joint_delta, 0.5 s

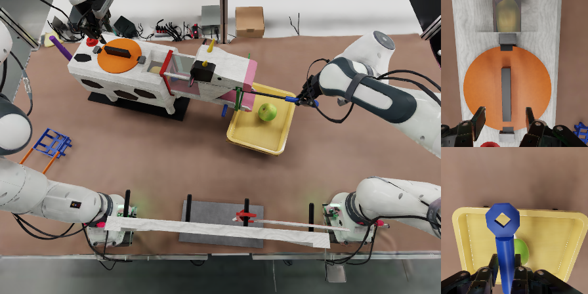R joints -8 -26 31 -146 38 130 104, 400 -291 271, 8 33 -94, -97 25 0, 21. L joints -11 4 1 -90 -3 97 97, 583 441 434, 0 0 -100, -97 25 0, 51. Camera -85 10 1040, 35 2 -94, 0 -100 -2

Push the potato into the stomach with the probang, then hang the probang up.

R496525527519494515531479 L500500500500500500500499
